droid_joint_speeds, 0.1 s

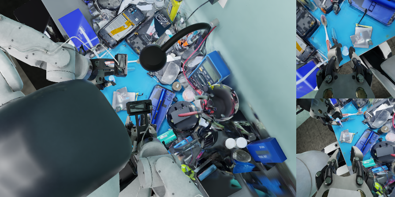R joints -11 -40 -18 -135 -12 23 30, 225 25 136, 13 69 -72, 87 -42 -24, 35. L joints 92 -22 -48 -137 47 24 -42, 241 187 56, 41 -29 -87, -57 -82 0, 20. Camera 190 -96 1269, 9 13 -99, 82 -58 0

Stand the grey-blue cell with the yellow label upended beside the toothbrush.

[0.00, 0.00, 0.00, 0.00, 0.00, 0.00, 0.00, 0.70, 0.00, -0.04, 0.02, 0.05, 0.03, -0.02, 0.01, 0.94]
